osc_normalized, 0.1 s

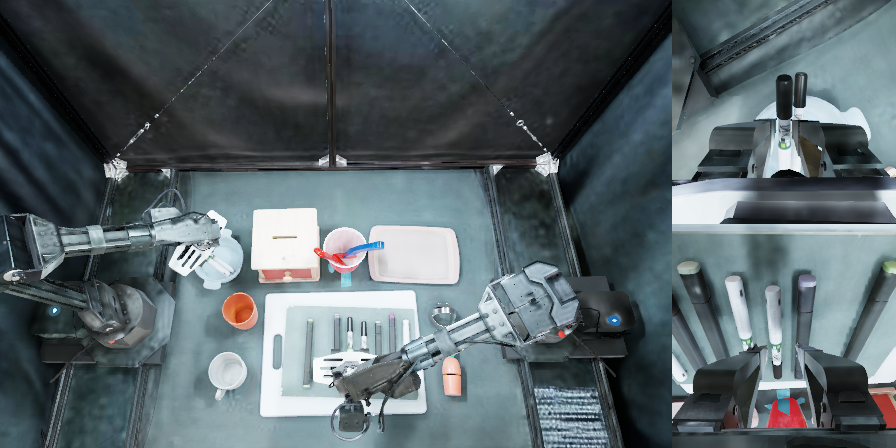R -88 -30 61, 33 3 -94, 2 100 4, 21. L 145 311 84, 21 34 -92, 86 -51 1, 12. Camera -239 -4 1061, 42 -1 -91, -1 -100 0

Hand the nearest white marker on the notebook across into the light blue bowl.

[0.003, 0.002, 0.000, 0.000, 0.000, 0.000, 0.37, 0.000, 0.000, 0.000, 0.000, 0.000, 0.000, 1.00]
